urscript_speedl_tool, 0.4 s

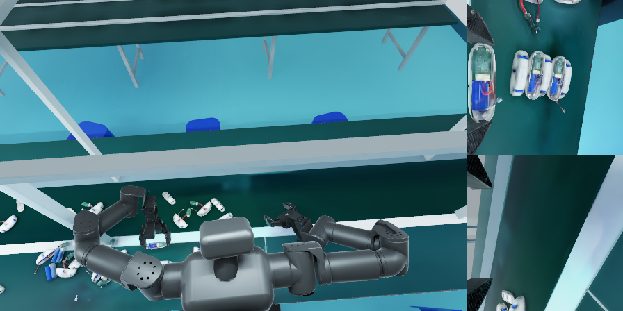R 165 1267 477, -40 70 60, -83 -1 -55, 108. L -402 1299 308, -2 84 -54, -98 -12 -14, 96. Camera 1388, -2 84 54, 100 2 0

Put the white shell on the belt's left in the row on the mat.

speedl(in_tool([0.000, 0.000, 0.000, 0.00, 0.00, 0.00]), a=5) # right
rq_move(0) # right
speedl(in_tool([0.062, -0.037, 0.068, 0.09, 0.55, 0.29]), a=5) # left
rq_move(64) # left
